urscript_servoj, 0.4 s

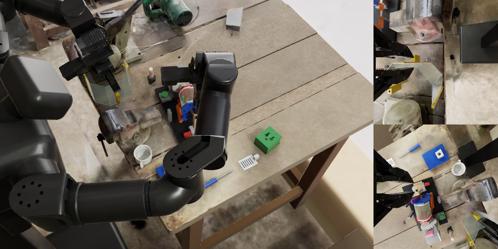R joints -104 -27 97 -80 -13 -13 82, 494 -30 202, -2 17 -99, 44 89 14, 22. L joints -77 80 -80 -130 -24 -38 -77, 320 260 98, 17 1 -98, 1 100 1, 26. Camera 103 -640 1211, 27 47 -84, 87 -49 0
servoj([-1.8070, -0.4784, 1.6903, -1.3952, -0.2294, -0.2324, 1.4285]) # right
rq_move(201) # right
servoj([-1.3363, 1.3903, -1.4035, -2.2729, -0.4212, -0.6636, -1.3522]) # left
rq_move(190) # left

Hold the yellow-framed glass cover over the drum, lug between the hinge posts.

rq_move(200) # right
servoj([-1.3230, 1.3839, -1.4127, -2.2672, -0.4487, -0.6577, -1.3347]) # left
rq_move(255) # left
